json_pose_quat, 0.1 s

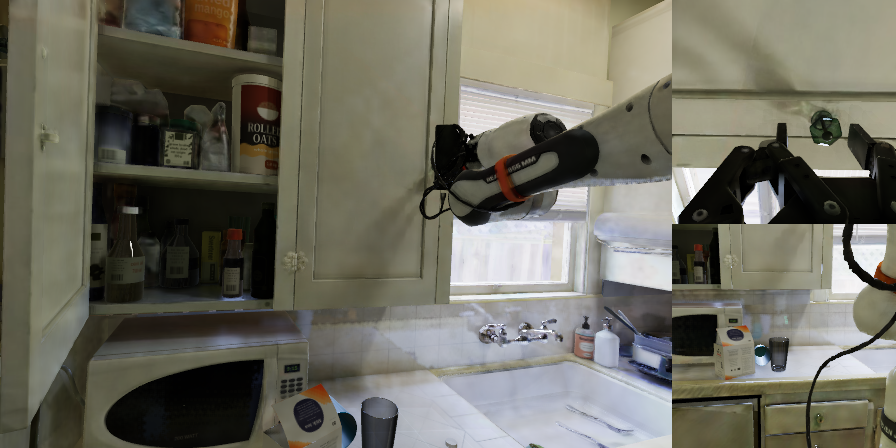R 654 -179 890, 92 -39 -2, 2 -1 100, 57. Camera 90 512 746, 84 -55 -1, -55 -84 4
{"arm": {"position": [0.654, -0.179, 0.890], "rotation": [0.584, 0.596, 0.394, 0.385], "gripper": 0.057}}

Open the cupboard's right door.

{"arm": {"position": [0.669, -0.188, 0.899], "rotation": [0.587, 0.589, 0.394, 0.391]}}
